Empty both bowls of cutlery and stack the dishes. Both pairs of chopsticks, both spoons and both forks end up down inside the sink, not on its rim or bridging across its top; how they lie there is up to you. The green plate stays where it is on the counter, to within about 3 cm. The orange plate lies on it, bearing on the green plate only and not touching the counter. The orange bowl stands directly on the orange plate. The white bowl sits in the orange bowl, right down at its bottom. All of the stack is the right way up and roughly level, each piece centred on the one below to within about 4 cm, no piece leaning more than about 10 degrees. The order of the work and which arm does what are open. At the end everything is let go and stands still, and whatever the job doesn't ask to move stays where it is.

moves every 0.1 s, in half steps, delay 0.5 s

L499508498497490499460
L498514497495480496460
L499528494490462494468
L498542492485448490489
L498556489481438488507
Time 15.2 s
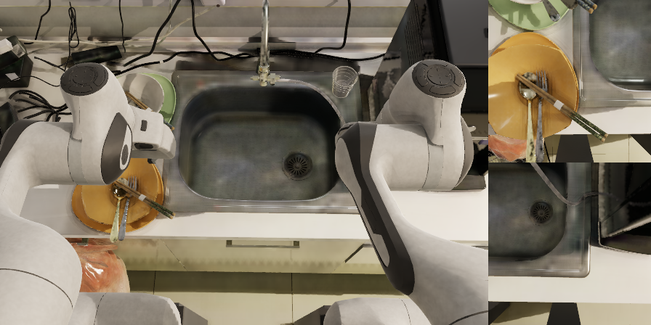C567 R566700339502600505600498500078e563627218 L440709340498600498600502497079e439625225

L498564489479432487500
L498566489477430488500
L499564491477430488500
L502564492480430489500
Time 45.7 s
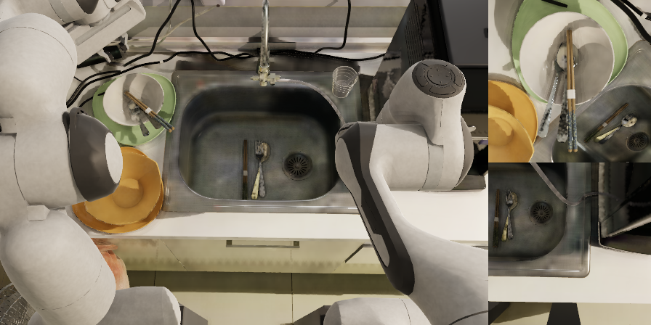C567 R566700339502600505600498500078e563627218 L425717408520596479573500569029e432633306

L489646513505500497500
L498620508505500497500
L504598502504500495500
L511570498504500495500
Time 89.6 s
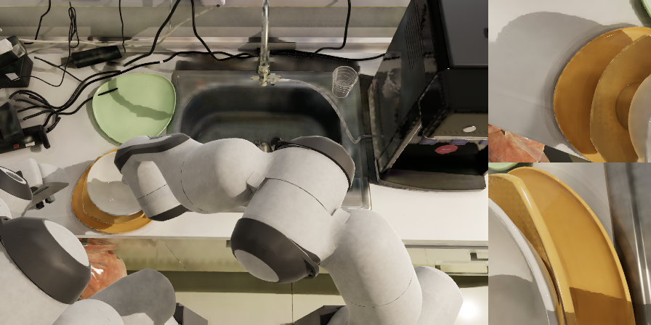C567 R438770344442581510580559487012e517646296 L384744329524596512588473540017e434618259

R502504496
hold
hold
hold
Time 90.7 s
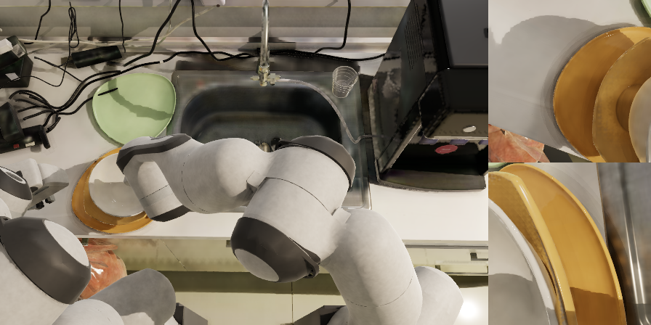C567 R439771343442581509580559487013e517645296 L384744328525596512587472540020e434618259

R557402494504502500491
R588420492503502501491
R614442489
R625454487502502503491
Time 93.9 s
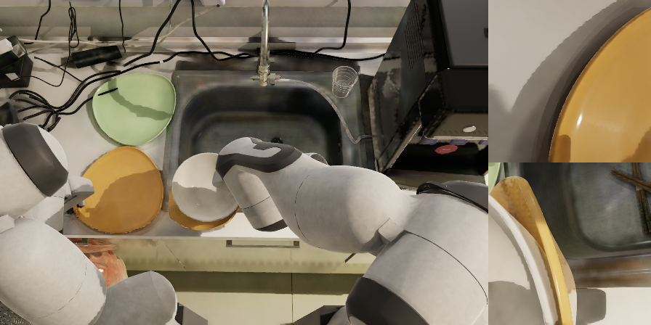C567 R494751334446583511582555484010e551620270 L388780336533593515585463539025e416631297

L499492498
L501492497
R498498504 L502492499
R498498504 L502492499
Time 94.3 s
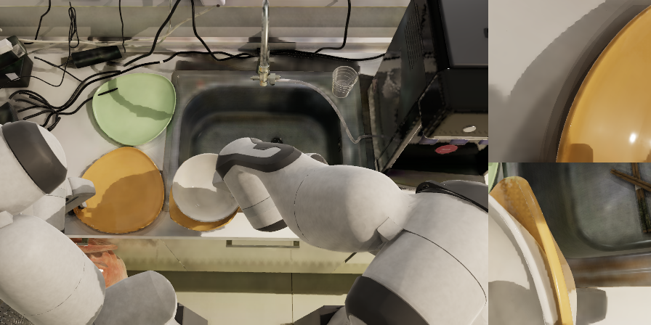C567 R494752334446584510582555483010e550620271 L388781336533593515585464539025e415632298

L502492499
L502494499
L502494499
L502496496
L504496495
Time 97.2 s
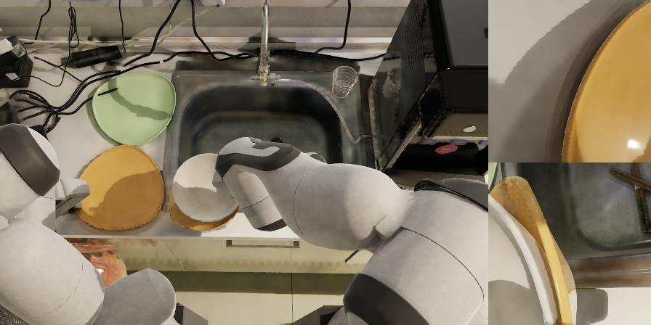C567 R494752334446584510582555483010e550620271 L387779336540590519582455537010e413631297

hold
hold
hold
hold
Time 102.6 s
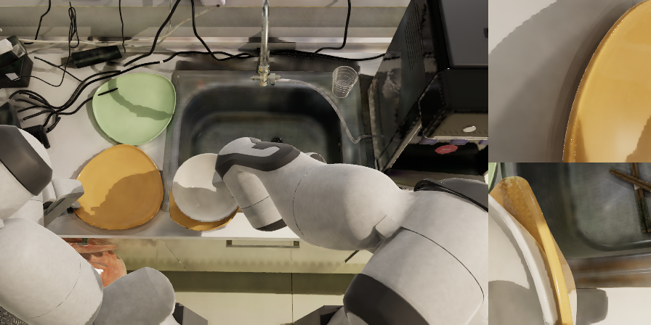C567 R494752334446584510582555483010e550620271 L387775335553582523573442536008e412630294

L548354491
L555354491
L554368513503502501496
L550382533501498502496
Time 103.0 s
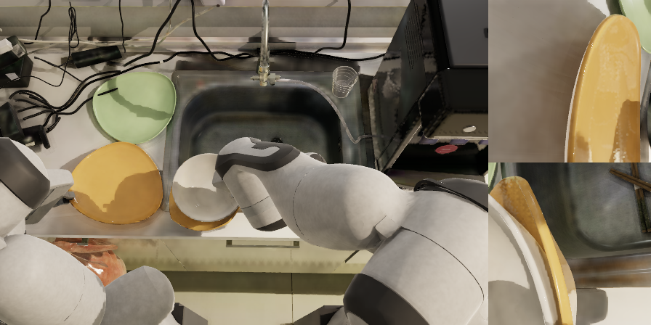C567 R494752334446584510582555483010e550620271 L390761340560575527567434533004e416626285

L541414562499496503495
L532438583498494501495
L518456603501490502495
L509466618501488502495
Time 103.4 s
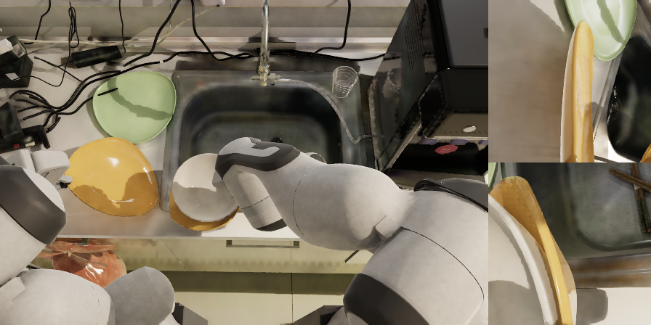C567 R494752334446584510582555483010e550620271 L395743344561574529566433533006e425620274

L504476625500486500495
L501482629500484500495
L501490632500482500495
L502496633500478500495
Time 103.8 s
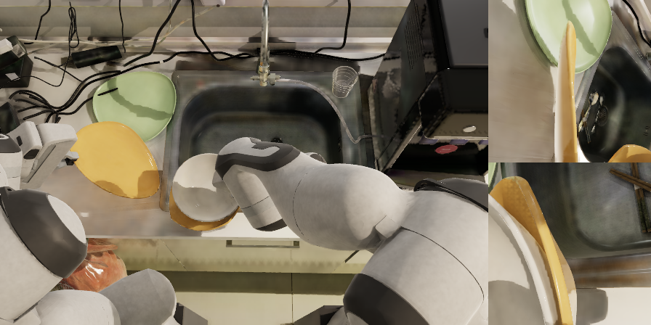C567 R494752334446584510582555483010e550620271 L402733356559575530566434535006e431619270

L503504628500476500495
L503512624500476500495
L494526594500482500495
L486538566503490501495
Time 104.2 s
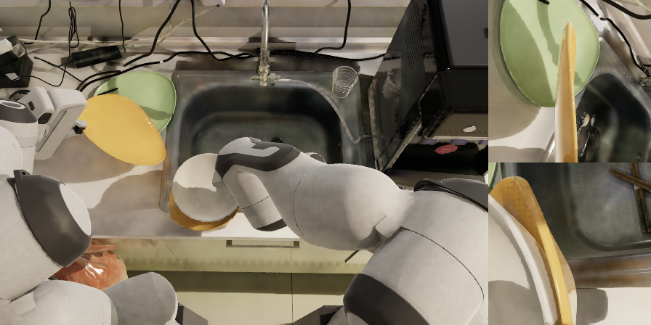C567 R494752334446584510582555483010e550620271 L405730375555576534564435541006e430620277

L469552534503494501495
L457562514
L443568494502500503495
L435576480501502506496
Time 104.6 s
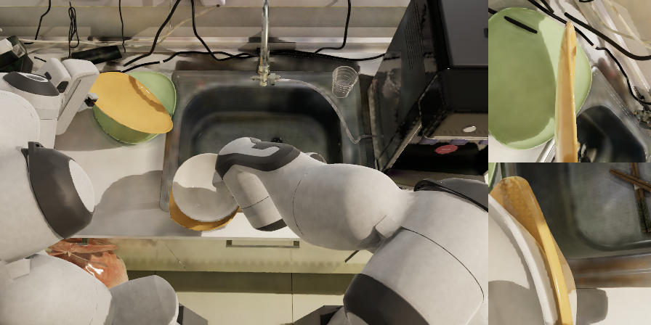C567 R494752334446584510582555483010e550620271 L409733393550577539560436549006e428624288

L433580477501502506496
L436582477502504508497
L444582484501504509497
L451582487501504509497
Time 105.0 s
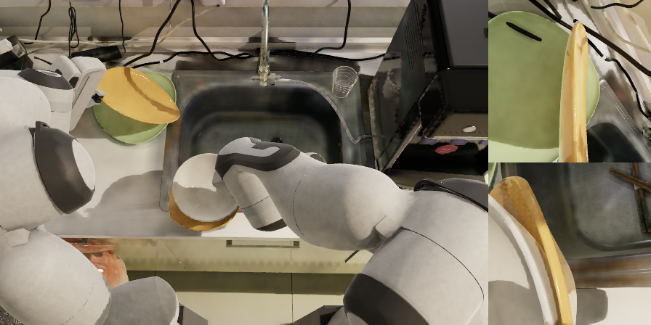C567 R494752334446584510582555483010e550620271 L407743396549578540558437552005e425628297

L458574495498504513497
L461568497496504516496
L468556500492504518496
L473546502492506521496
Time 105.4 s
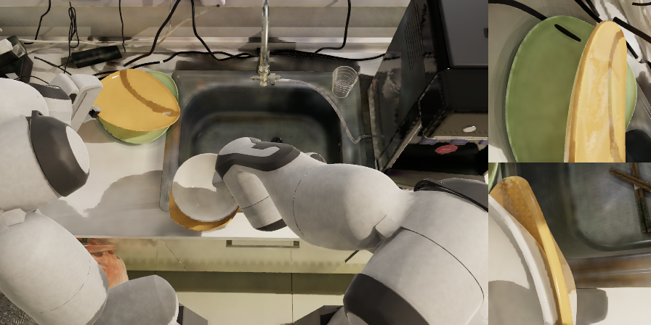C567 R494752334446584510582555483010e550620271 L401757392547580537559440554004e421633303

L477536504491506519495
L476530502489506520495
L475522501490506518495
L474516499488506516495
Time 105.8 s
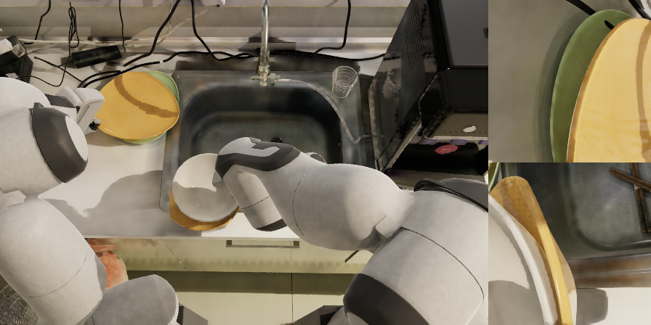C567 R494752334446584510582555483010e550620271 L398769390542584534562446557006e418638309

L476508498493506511495
L475500496495504507495
L475496496497504506495
L474494495497504506495
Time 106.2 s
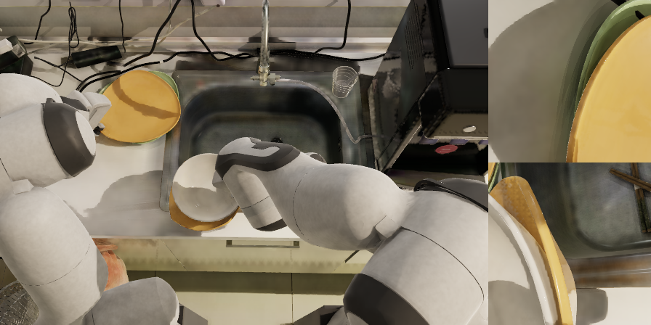C567 R494752334446584510582555483010e550620271 L398776391535589530566454559006e419642314

L472494496497504506495
L472494496497504506495
L476494495499504505495
L484496496
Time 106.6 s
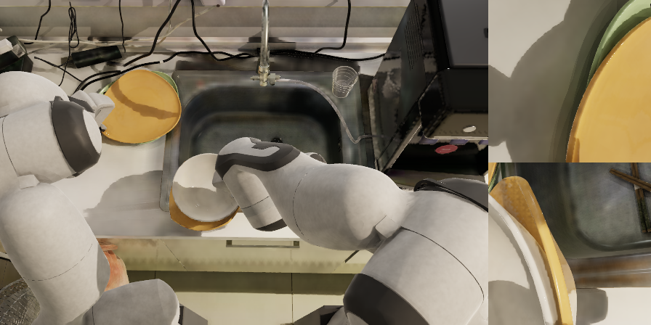C567 R494752334446584510582555483010e550620271 L398777391533590528567457560006e420643315

L491498496
L495498496
hold
hold
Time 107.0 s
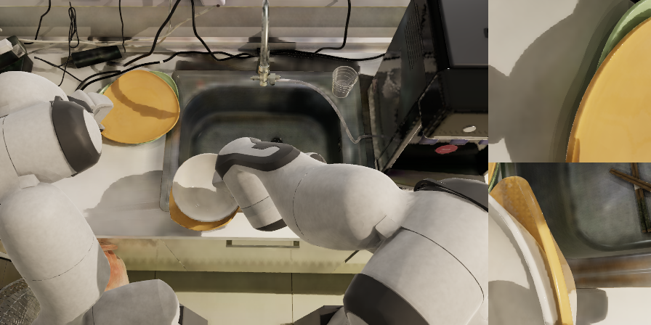C567 R494752334446584510582555483010e550620271 L396777391532591527569459560006e420643315

hold
hold
hold
hold
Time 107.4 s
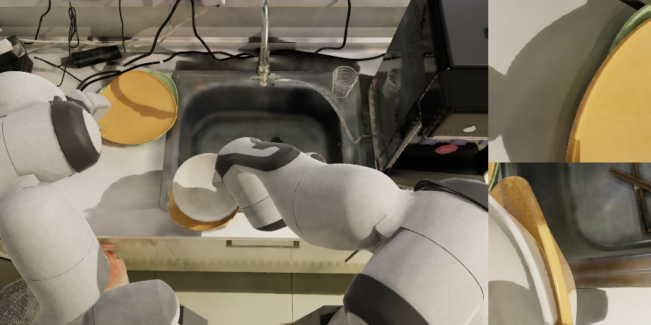C567 R494752334446584510582555483010e550620271 L394777391531591526570459559006e420643315

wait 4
L499488494500500500517
L495478491500500500517
L493460488500500500516
L496444486
L512408484502500496500
L527378482505500493500
R480502521501504502491 L539354480507500491500
R460504542503508505491 L549340476507498491500
R431508573505516509491 L553336471507498491500
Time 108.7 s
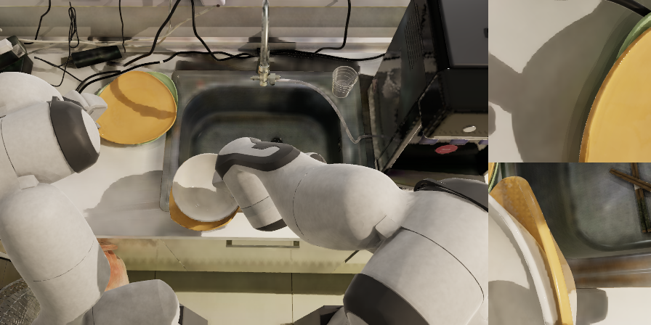C567 R494752334446584510582555483010e550620271 L391775390530592526570460559021e420641313

R408516596504522511491 L555336470508498493500
R393526611506524510491 L555340470508500493500
R389534618506524510491 L553344471508500493500
R387538619506524510491 L545370474506500494500
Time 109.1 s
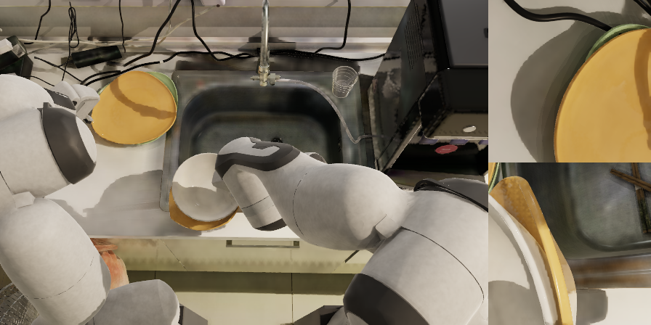C567 R493751336446583511581556483010e549621273 L393758389533590528569457558021e423633303

R388538617505524509491 L538394478504500495500
R388536617507526508491 L529436483
R388532617508526509491 L522468490
R388530617510526508491 L518490494
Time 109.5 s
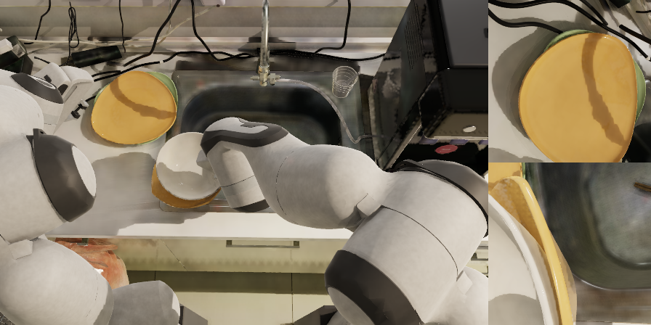C567 R480749349441579520575562476010e544624281 L399735386537588530567452557021e428624288

R389530618510524508491 L515498498
R390530617510526508491 L513496499
R389530618510526508491 L513494502
R395536614510524508491 L511492503
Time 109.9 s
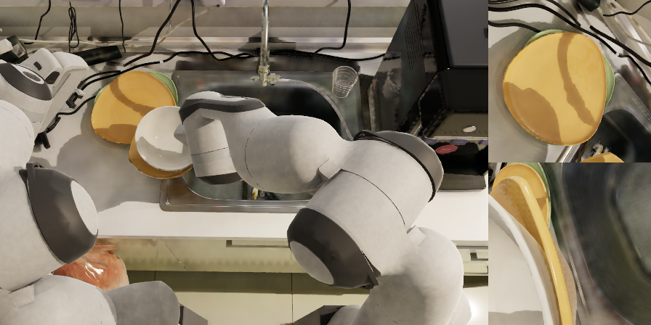C567 R464752366439574528567567468010e534633294 L402722384538587532566450556021e431620277

R400542610509524507491 L505492501
R421558588506518506491 L503492501
R443570568505514504491 L499494498
R462572546504508502491
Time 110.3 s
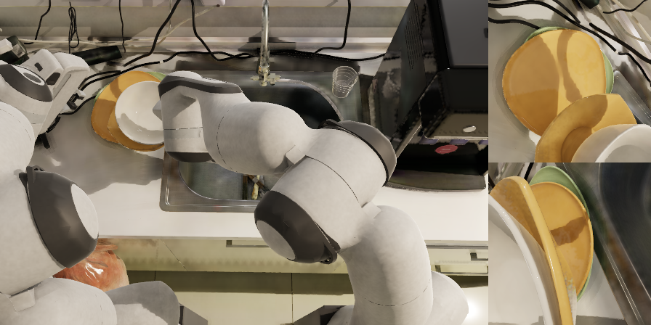C567 R449753382438569538558572463010e525645302 L403723383539587531566450556021e432620276

R475568533504506500491
R482552520504504500491
R484536512
R485520506
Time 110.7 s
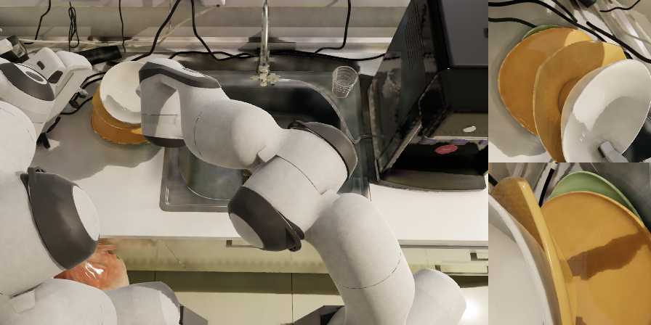C567 R437758396438565544552576460010e516658308 L404722384539586532566450556021e432620276

R486510504
R488504503
R489504502
R489506502
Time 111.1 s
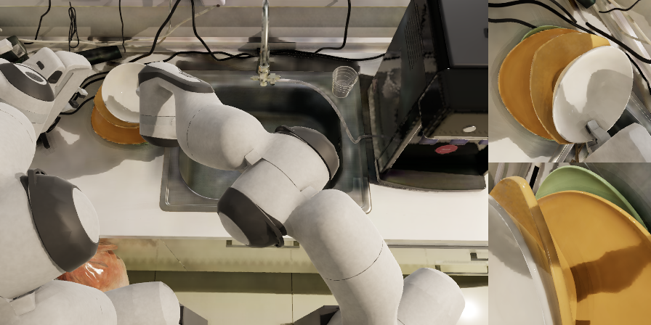C567 R436767399440566545551576459010e513666311 L404722383539587532566450556021e432619275

R490508499
R490508499
R493508500
R496504500
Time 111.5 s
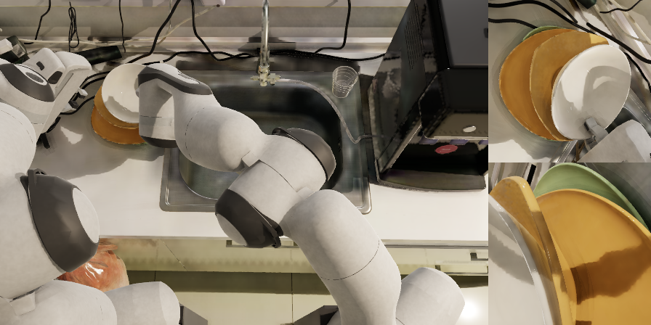C567 R436768400440565546551576459010e511668311 L404722383538587532566450556021e432619275

hold
R502500503
R504498502
hold
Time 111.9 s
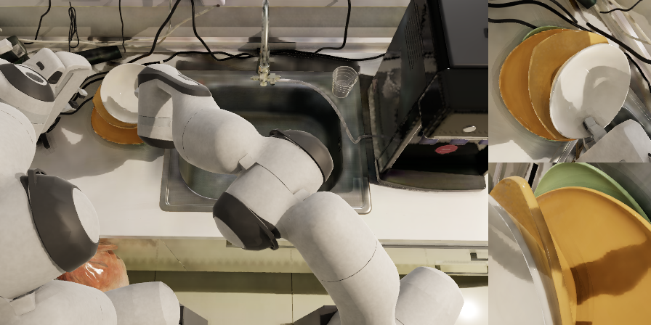C567 R434768399440565547551576460010e511669310 L404722383538587532566450556021e432619275

hold
hold
hold
R503496498498500501533
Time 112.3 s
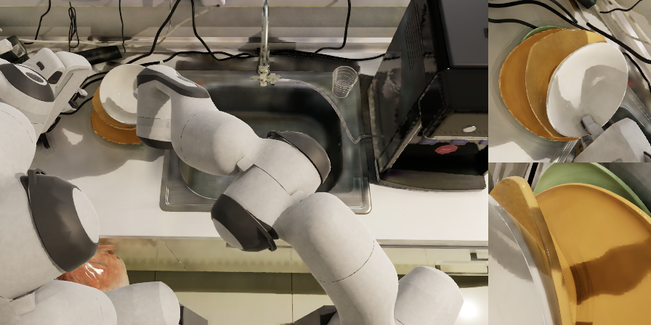C567 R434769400440564547551577461010e510669310 L404722383538587532566450556021e432619275

R506494494498500501533
R511490491498500501528
R518488487497502499507
R531480477
R543470466
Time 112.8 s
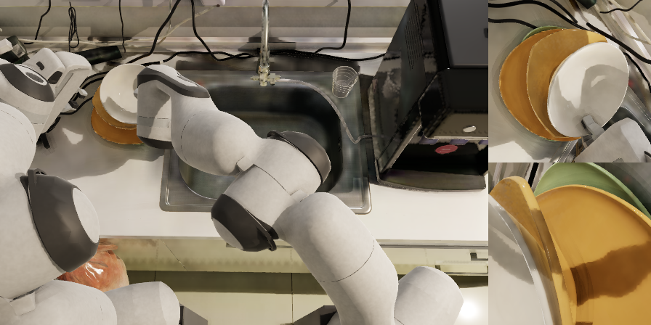C567 R434769400440564547551577461014e510669310 L404722383538587532566450556021e432619275

R554454454493498492500
R561438446491498489500
R561428441483498482500
R551430449483496482500
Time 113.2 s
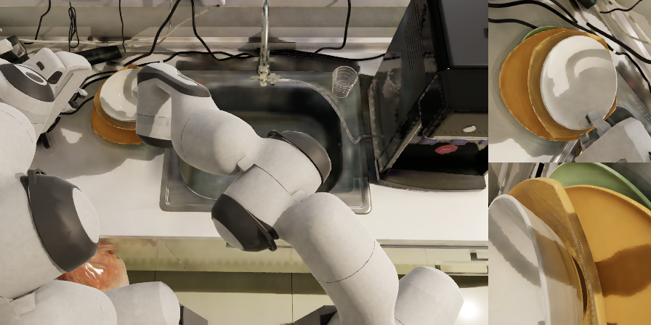C567 R434767401439563548550578461041e511668310 L404722383538587532566450556021e432619275

R548442456483498482500
R541456467487498486500
R531466466487498486500e532440472
R527464463486498485500e499432431
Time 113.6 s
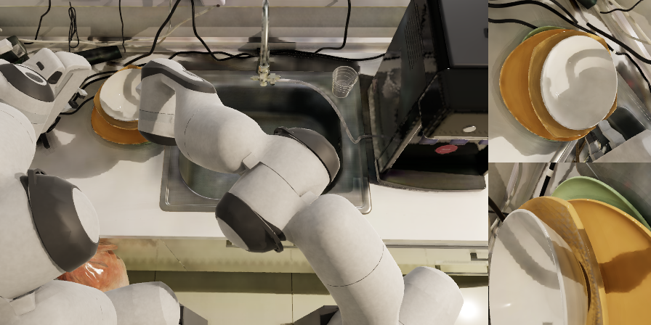C567 R439760398442566548552575460041e515661309 L403722383538587532566450556021e432619275

R525456455483498480500e475420394
R521460448484498481500e475426399
R521462448486500485500e486436416
R523474452491500489500
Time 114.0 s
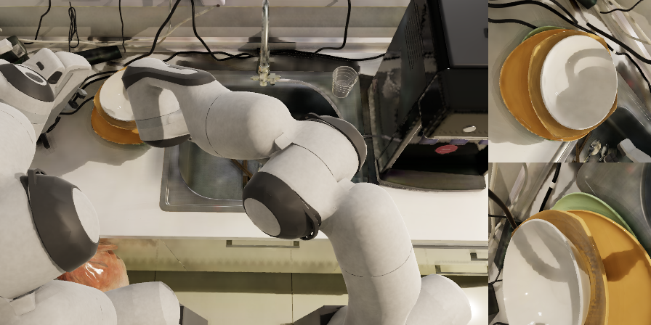C567 R443750396446572544556570456041e522653310 L403722383538587532566450556021e432619275

R523492464493500492500
R523506472494498494500
R520510479496498493500
R516508479496498493500
